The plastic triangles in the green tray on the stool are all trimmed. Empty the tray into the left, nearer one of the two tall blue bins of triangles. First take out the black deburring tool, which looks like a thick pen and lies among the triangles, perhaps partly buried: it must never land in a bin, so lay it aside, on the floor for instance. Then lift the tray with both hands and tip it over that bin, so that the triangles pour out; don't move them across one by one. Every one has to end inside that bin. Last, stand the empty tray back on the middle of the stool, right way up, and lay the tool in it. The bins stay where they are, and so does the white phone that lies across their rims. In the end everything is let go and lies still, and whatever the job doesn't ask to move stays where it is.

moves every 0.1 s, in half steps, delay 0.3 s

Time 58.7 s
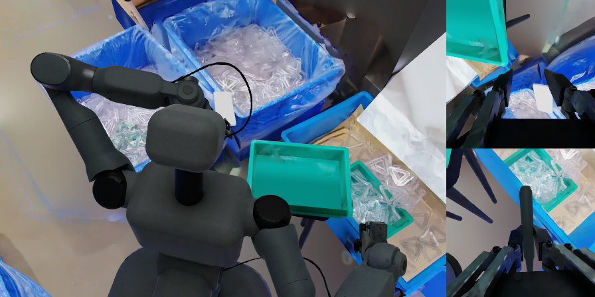C557 R611823375514586549599488493015e544731273 L499785445535592516407534509045e383702445

R494392536500466483490
R487402541498464484490
R473424544495464487490e541524506
R469440548495464487490e553542506
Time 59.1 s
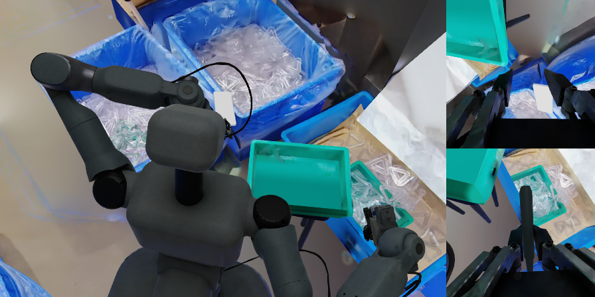C557 R610803378512585551597479513015e543732272 L499785445535592516407534509045e383702445

R459456556498464490490
R453472551495464491490
R447490547492466495490e564516523
R447500547492466495490e569524526
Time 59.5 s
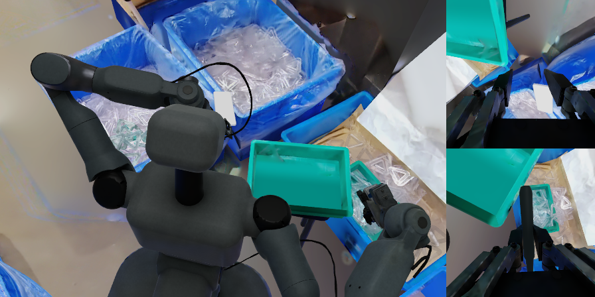C557 R603788388505586551586471541015e553735275 L499785445535592516407534509045e383702445

R443508549495468498490
R443514542493470498490
R443524536489470498490
R445530535489470498490e572514544
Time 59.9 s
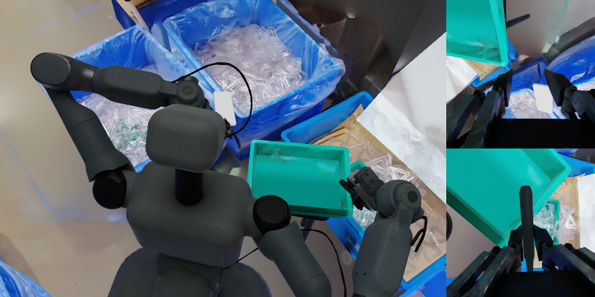C557 R592787397496589546573471561015e565736280 L499785445535592516407534509045e383702445

R443536531487472500490e573522548
R443538531488474502490
R450546525488478502490
R454550519485482501490
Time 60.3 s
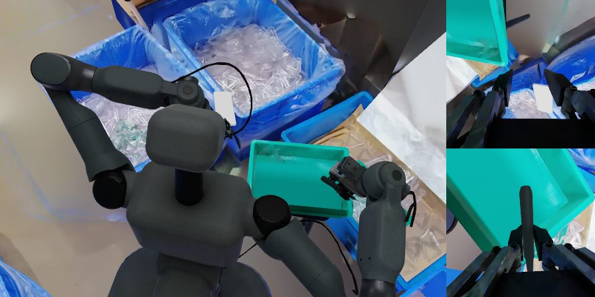C557 R581793404489592537559476577015e578736288 L499785445535592516407534509045e383702445

R472532510492490501490e538522535
R481532507494494500490e527528526
R484536510494496500490
R482538509494494502490
